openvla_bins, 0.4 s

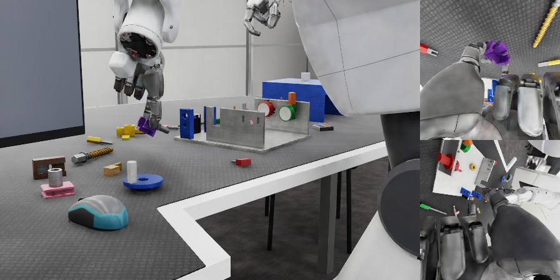R 148 -300 1385, 10 87 -48, 73 -39 -56, 27, tips -51 -79 196, -49 -115 196, -28 -79 94, -8 -80 88, 11 -86 81. L -130 -39 1048, -12 98 16, -38 -20 90, 46, tips -53 72 192, -53 131 194, -26 85 90, -5 87 85, 13 92 75. Camera 251, 0 -98 -20

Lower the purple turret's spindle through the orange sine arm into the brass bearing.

128 128 128 128 128 128 72 128 128 128 128 128 128 128 128 128 128 128 128 128 128 128 128 118 126 128 128 128 92 128 128 128 128 128 128 128 128 128 128 128 128 128 128 128
